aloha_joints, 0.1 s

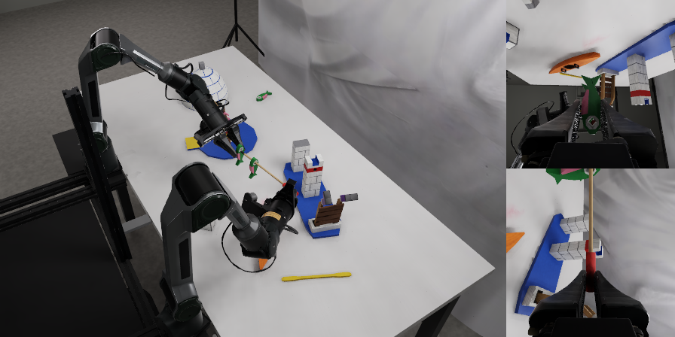R joints -19 98 -24 -46 -61 -64, 357 -176 162, 77 60 -22, 28 -1 96, 11. L joints -15 102 -53 -81 47 -59, 323 42 161, 21 -81 -55, 97 23 2, 25. Camera -127 -825 1009, 36 63 -69, 86 -50 0
[-0.257, 1.780, -0.926, -1.412, 0.817, -1.022, 0.25, -0.332, 1.707, -0.417, -0.796, -1.068, -1.116, 0.11]

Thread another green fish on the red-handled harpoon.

[-0.191, 1.794, -0.891, -1.405, 0.846, -0.954, 0.14, -0.344, 1.703, -0.417, -0.775, -1.045, -1.115, 0.00]
